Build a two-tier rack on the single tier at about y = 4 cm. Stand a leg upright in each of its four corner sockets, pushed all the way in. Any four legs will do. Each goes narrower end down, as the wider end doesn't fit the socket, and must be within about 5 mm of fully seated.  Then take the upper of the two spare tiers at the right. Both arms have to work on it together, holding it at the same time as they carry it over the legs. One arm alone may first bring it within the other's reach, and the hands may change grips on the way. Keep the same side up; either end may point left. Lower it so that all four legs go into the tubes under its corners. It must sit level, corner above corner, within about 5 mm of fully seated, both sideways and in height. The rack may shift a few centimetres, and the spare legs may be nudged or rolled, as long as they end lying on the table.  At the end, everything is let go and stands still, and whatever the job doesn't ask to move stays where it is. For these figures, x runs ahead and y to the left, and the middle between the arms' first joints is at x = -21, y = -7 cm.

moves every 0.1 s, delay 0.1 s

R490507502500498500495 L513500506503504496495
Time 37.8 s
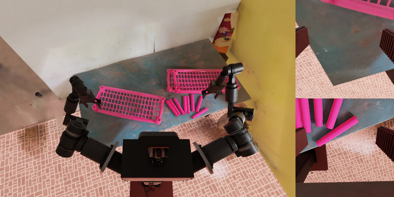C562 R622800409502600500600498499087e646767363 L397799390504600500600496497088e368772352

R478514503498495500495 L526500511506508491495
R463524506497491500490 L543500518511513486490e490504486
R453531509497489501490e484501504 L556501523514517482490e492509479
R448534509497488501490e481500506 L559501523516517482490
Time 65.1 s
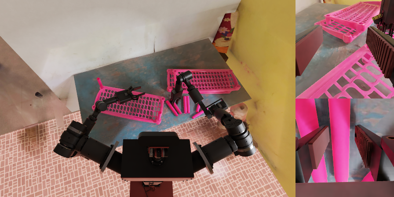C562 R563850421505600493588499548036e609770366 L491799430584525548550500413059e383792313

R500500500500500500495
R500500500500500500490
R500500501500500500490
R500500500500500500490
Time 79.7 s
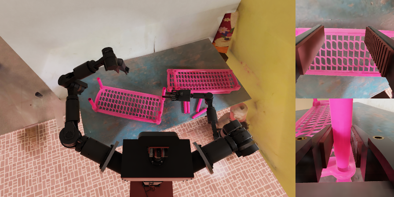C562 R533817428405528517518500598022e624792332 L455752438507594534598500480054e383707388

R500510500
R500510501
R500511500
R500512500
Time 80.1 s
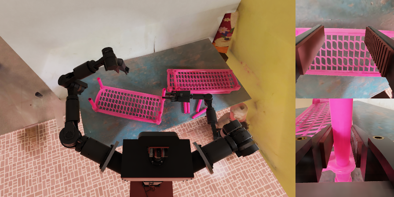C562 R533821428405527517518500598022e623792332 L455752438507594534598500480054e383707388

R499513500
R499508500
R500502500
hold
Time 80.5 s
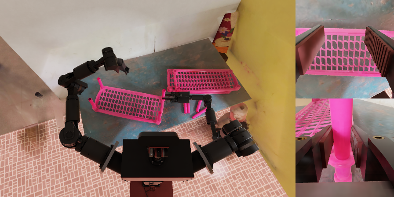C562 R533824428405527517518500598022e622792333 L455752438507594534598500480054e383707388

hold
R500501500500500500533
R500501500500500500533
R500500500500500500525
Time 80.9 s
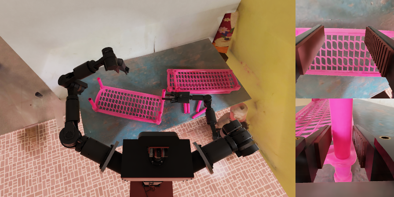C562 R533825428405527517518500598038e622792333 L455752438507594534598500480054e383707388

R500500500500499500507
hold
hold
hold
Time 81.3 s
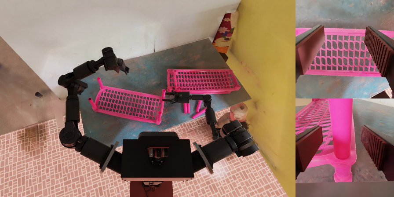C562 R533825428405527517518501598054e623791333 L455752438507594534598500480054e383707388

R512497498
R524494496
R534489504494504495500
R539485511488507490500
R532484521485510485500
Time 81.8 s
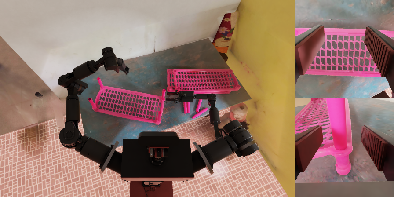C562 R545820429408535519523510597054e629790334 L455752438507594534598500480054e383707388

R523485528481512482500
R520485531483514481500
R520483533484515481500
R518484532484517482500
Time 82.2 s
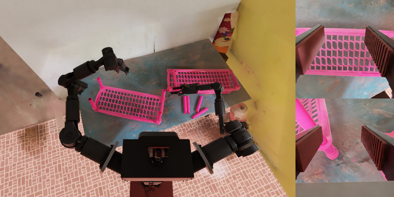C562 R554816439423560522546528584054e635785344 L455752438507594534598500480054e383707388

R517486533486519482500
R513491533487520482500
R509496532487520482500
R506499532488521482500
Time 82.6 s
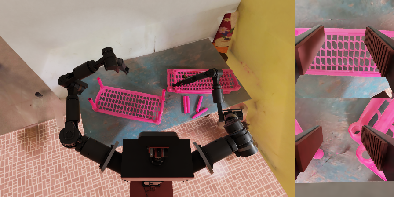C562 R561812452449582525577530557054e631773362 L455752438507594534598500480054e383707388

R505500533490523482500
R505500531492523483500
R503500530493523484500
R502499523496518487500
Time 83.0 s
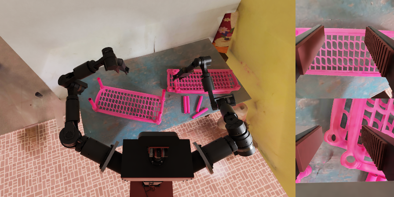C562 R565813466481595524597514521054e616758377 L455752438507594534598500480054e383707388

R500498516498512490500
R500499508499506495500
hold
hold
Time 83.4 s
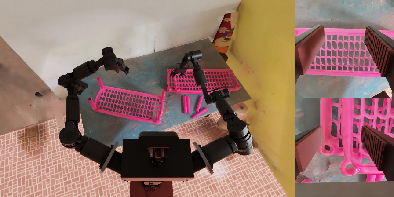C562 R564813471496597523600503506054e605748382 L455752438507594534598500480054e383707388

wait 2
R501512500500500500494
R502524499500500500494
R503531498499500500495
R503533497
